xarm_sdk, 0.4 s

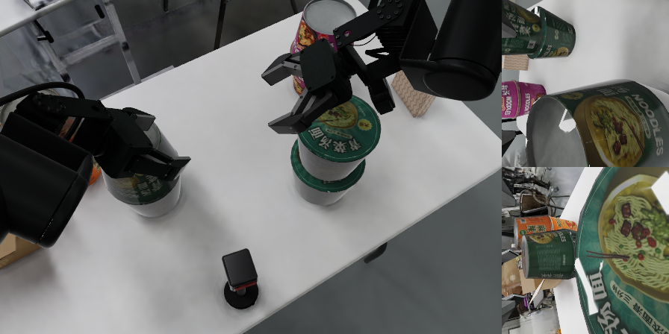R 557 -111 260, 28 76 -58, -93 38 5, 88. L 580 50 233, 14 -66 -74, 98 21 0, 88. Camera 234 87 781, 41 -21 -89, -46 -89 0
right.set_servo_cartesian([557.4, -111.3, 259.9, 175.1, 54.3, -116.1])
right.set_gripper_position(700)
left.set_servo_cartesian([580.0, 50.0, 233.1, -179.9, 42.4, 102.1])
left.set_gripper_position(702)

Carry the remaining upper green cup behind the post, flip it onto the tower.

right.set_servo_cartesian([584.1, -50.7, 261.1, 175.7, 53.9, -113.7])
right.set_gripper_position(703)
left.set_servo_cartesian([595.2, 97.4, 238.1, -180.0, 40.3, 104.6])
left.set_gripper_position(703)
